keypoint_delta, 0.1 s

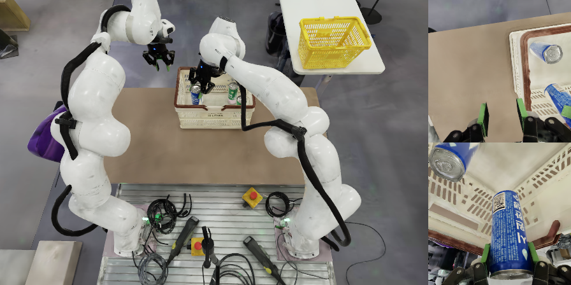R -101 855 687, -41 85 -32, 69 6 -72, 54. L -251 792 782, 0 100 0, 100 0 -1, 45. Camera 1088, -2 90 45, 100 2 0

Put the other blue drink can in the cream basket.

R492548511534504460478495518 L500500500505500500496500500
